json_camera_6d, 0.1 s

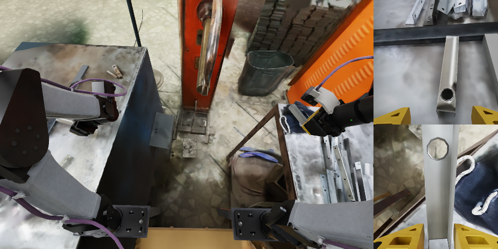R 373 -1 479, -23 22 95, 75 -58 31, 19. L -403 -7 575, -88 16 45, 11 -85 51, 42. Camera 539, -1 -45 -89
{"right": {"position": [0.373, -0.001, 0.479], "rotation": [-0.617, -0.786, 0.033, 0.754, -0.579, 0.311], "gripper": 0.019}, "left": {"position": [-0.403, -0.007, 0.575], "rotation": [-0.465, -0.501, -0.730, 0.111, -0.851, 0.514], "gripper": 0.042}}

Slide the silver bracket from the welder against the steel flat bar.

{"right": {"position": [0.331, -0.002, 0.476], "rotation": [-0.610, -0.789, -0.068, 0.741, -0.599, 0.303], "gripper": 0.012}, "left": {"position": [-0.386, -0.032, 0.562], "rotation": [-0.549, -0.464, -0.695, 0.164, -0.875, 0.455], "gripper": 0.055}}
